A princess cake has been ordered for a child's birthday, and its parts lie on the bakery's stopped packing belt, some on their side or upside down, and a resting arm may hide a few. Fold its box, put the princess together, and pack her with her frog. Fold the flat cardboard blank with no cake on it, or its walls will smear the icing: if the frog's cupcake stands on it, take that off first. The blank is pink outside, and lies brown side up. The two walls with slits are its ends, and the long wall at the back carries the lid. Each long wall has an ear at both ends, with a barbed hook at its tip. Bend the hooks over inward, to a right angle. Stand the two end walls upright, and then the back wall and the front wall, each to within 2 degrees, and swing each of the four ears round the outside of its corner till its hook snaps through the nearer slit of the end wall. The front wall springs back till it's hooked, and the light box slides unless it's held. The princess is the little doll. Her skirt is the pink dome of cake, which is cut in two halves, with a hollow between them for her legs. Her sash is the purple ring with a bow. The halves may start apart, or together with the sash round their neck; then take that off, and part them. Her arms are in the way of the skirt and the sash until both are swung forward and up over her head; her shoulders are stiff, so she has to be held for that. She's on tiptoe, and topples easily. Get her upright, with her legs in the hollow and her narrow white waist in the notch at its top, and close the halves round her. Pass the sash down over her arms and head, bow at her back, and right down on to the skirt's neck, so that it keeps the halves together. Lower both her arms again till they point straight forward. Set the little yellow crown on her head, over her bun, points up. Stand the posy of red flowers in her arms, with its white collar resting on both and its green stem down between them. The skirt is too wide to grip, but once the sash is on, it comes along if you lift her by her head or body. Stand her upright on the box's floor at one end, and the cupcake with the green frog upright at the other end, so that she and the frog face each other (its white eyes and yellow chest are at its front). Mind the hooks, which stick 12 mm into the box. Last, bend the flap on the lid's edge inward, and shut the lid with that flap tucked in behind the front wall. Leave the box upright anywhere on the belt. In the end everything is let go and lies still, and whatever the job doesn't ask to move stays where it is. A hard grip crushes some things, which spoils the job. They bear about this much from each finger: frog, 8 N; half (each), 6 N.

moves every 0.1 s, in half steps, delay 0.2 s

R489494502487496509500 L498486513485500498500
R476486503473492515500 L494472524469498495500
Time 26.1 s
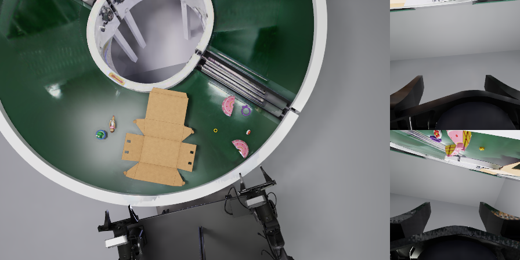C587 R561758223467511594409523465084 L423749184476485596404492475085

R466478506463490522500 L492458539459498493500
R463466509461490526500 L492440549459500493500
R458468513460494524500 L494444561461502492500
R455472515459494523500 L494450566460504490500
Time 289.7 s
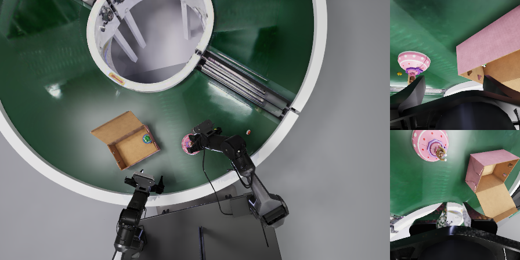C587 R499746258443581514424456452024 L456760217513576563403496526080

R478564487468528488493
R483544493479520491500
R488536495484518490495
R489528496488514492495
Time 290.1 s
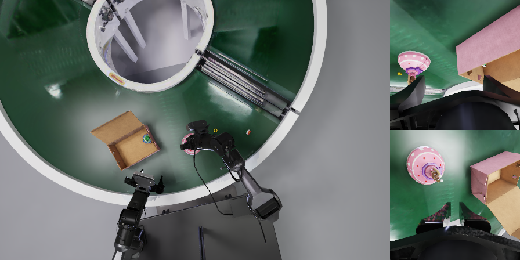C587 R495757254450587504416453474014 L456760217513576563403496526080

R489526496491514492500
R489520499493510492500
R491512502498508494500
R494508502499506496491
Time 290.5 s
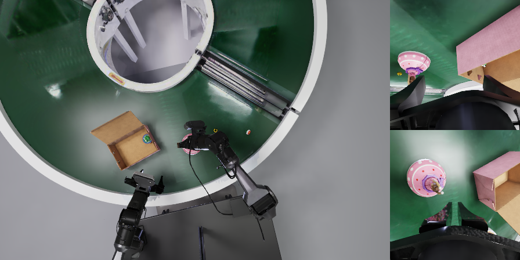C587 R493763252454589498412455486009 L456760217513576563403496526080

R495506504499506496491
R494508502499506496500
R494508502499506496500
R494508502500506494500
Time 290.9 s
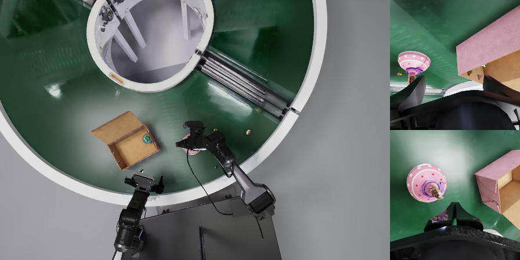C587 R492766251456590496411456492000 L456760217513576563403496526080

R495502504502504496500
R498498507
R499492508506500498500
R499492508507500499500
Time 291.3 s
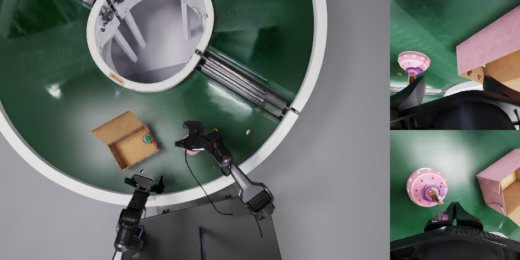C587 R492768250458591494409458496000 L456760217513576563403496526080

R501492507507500499500
R501492507507500499500
R500492506
R500492506
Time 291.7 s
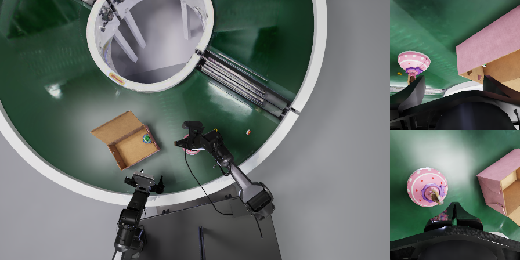C587 R492769250459591494409458496000 L456760217513576563403496526080

R497492505
R497490505
R498492504
R498494501
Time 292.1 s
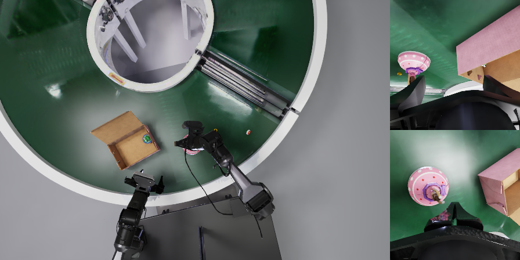C587 R492769251459591495409459495000 L456760217513576563403496526080

hold
hold
hold
hold
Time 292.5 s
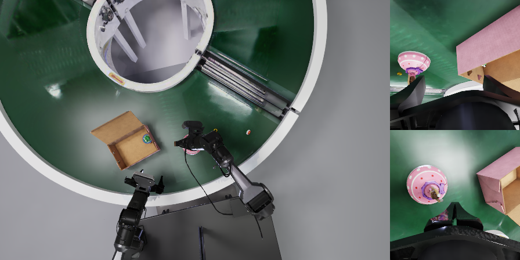C587 R492768251459591496409458495000 L456760217513576563403496526080

R500510500
R500518500
R500528500
R502534499
R500528497
R502520496
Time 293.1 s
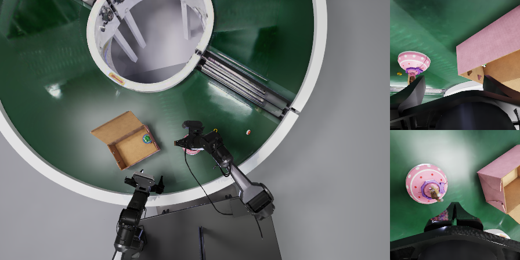C587 R492769252458591498409458495000 L456760217513576563403496526080

R510516496
R520516499
R527514500496498498500
R532510504
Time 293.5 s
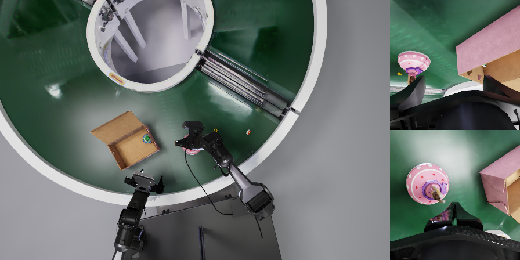C587 R492771252459591498409459494000 L456760217513576563403496526080

R532508504497496500500
R531510502496494501500
R527514498496492501500
R527516492494492500500
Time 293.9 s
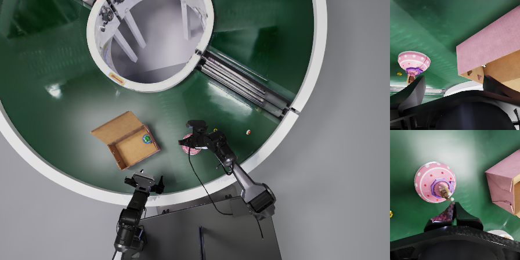C587 R496772253459591498409459493000 L456760217513576563403496526080

R525518489494492500500
R522520492494494500500
R520522493494494500500
R519522494494494500500
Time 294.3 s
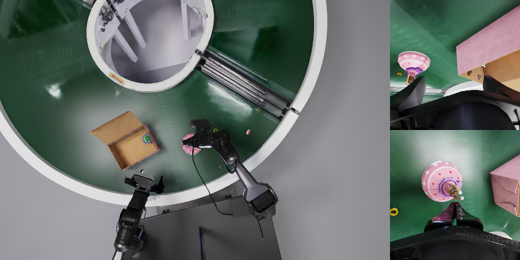C587 R500773253459591497409459490000 L456760217513576563403496526080

R514516495494496500500
R512518495496496501500
R512520495493496501500
R510520494493498501500
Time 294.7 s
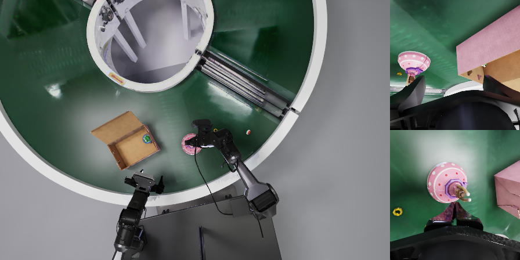C587 R502775253460591495409460487000 L456760217513576563403496526080

R509520495493498501500
R510526494493500501500
R508524493494500500500
R505520493494500500500
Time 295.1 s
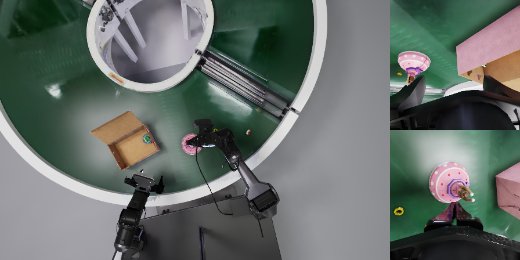C587 R503776254459591495410459485000 L456760217513576563403496526080

R505516493493500501500
R503514492492500499500
R503514492492500499500
R503514492492500499500
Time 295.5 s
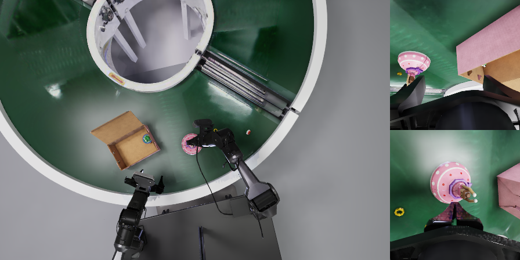C587 R504777254459591495410459485000 L456760217513576563403496526080

R505514493493500498500
R505512493494500500500
R503508492
R500504494
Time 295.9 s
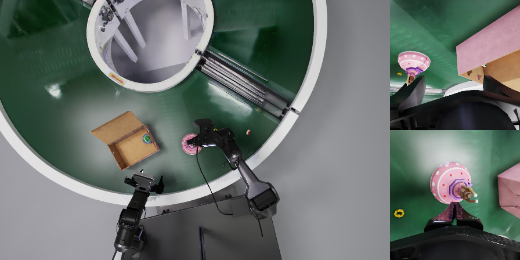C587 R504778254459591494410459486000 L456760217513576563403496526080

hold
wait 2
R500480500
R500462500500504500500
R500446500
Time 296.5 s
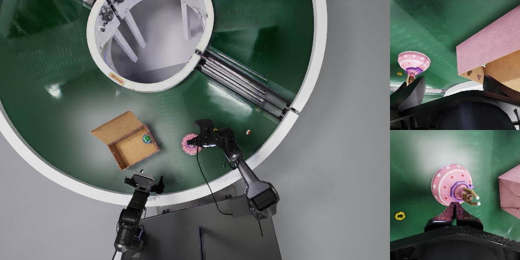C587 R504778253459591493410458487000 L456760217513576563403496526080

R498434501503508500500
R488438495503508500500
R477446488504508499500
R464464481504506499500
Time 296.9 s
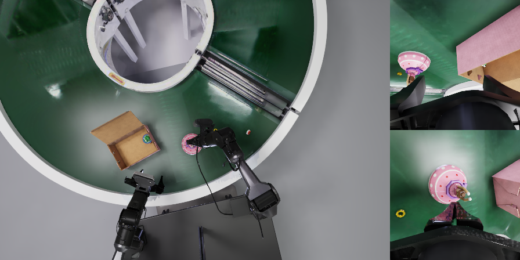C587 R504772253458591493410458490000 L456760217513576563403496526080

R464478481504504499500
R467486484503504500500
R479486494506504500500
R482488500507504502500
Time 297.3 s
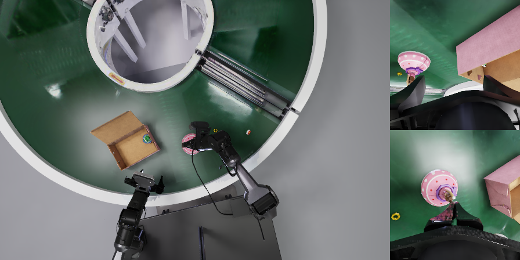C587 R499769249459591492409459493000 L456760217513576563403496526080

R483488502508504501500
R480488501510504502500
R479490500507504502500
R479490500507504502500
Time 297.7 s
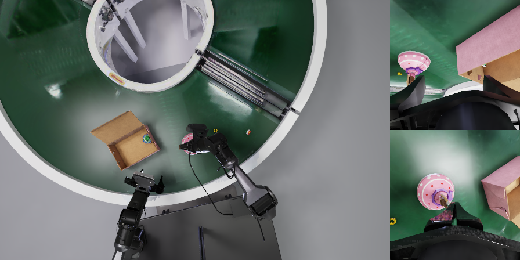C587 R496769247460591492409459494000 L456760217513576563403496526080

R480490501507504502500
R486490505507504502500
R489490509508504501500
R494490511508502501500
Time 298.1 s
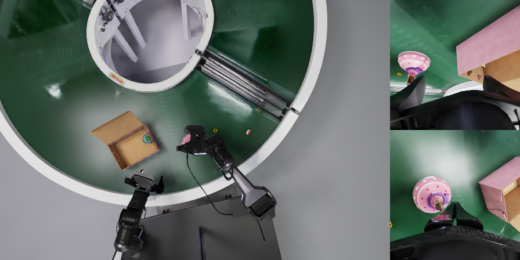C587 R494769245459591492409459495000 L456760217513576563403496526080

R494490511510502502500
R494488511510502502500
R494490511510502502500
R497490508507500502500
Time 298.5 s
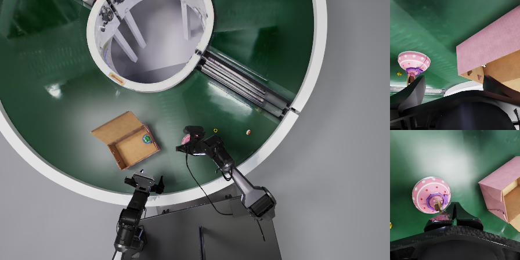C587 R493769245460591493409459496000 L456760217513576563403496526080

R497490505
R500492503
R500494503
R500496503
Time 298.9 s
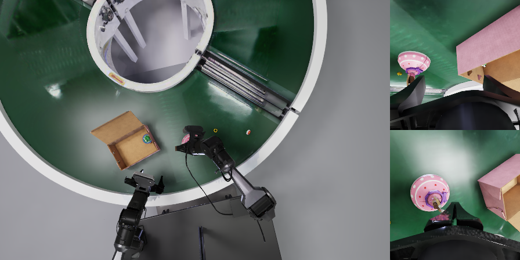C587 R493769246459591495409459495000 L456760217513576563403496526080

hold
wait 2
R500510497
R500518494
R502526493
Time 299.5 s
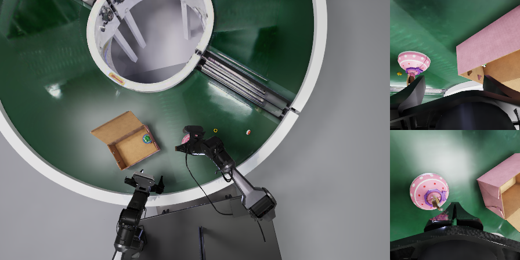C587 R493768246459591496409459495000 L456760217513576563403496526080

R502532487
R501524489
R499514490
R509508495
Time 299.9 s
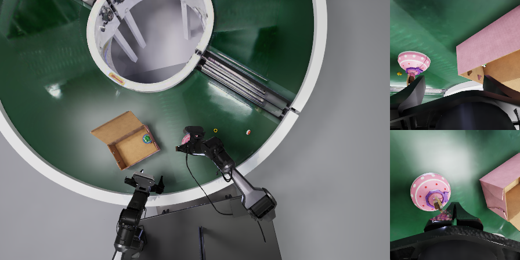C587 R493771246459591497409459494000 L456760217513576563403496526080

R519508497
R527508498
R530508501
R530510501494498500500
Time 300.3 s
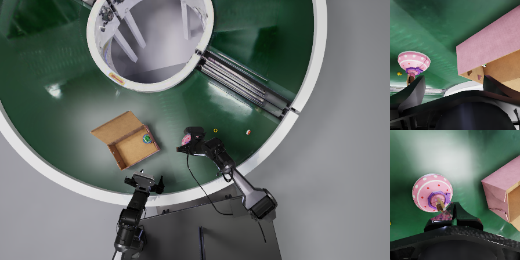C587 R495772246459591497409459493000 L456760217513576563403496526080

R530512501494496500500
R528516502494496500500
R527518500493496498500
R524522497493494498500
